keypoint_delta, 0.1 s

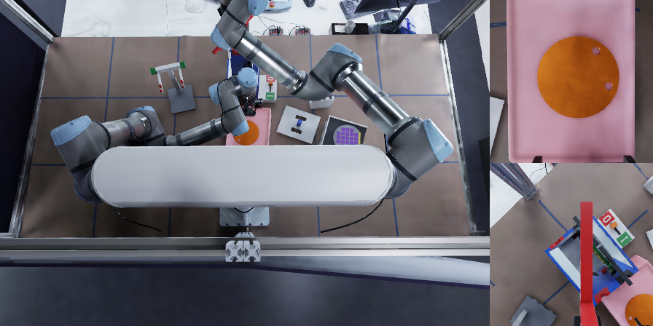R -59 1072 788, 0 100 -1, 74 -1 -67, 14. L 0 1367 570, 0 100 0, -100 0 9, 74. Camera 1607, -1 98 21, 100 1 0

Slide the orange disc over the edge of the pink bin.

R500500500510500491490500509 L499582500496500500505500500
